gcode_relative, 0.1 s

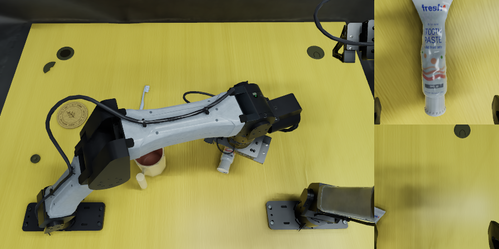R 277 -355 309, 49 1 -87, 0 -100 -1, 98. L 162 -125 91, 15 -5 -99, -39 -92 -2, 97. Camera -80 0 720, 43 -1 -90, -1 -100 0

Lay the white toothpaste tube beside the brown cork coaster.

T2 G91 G1 X0.6 Y0.9 Z-4.2 A0.0 B0.0 C0.0 S92.5
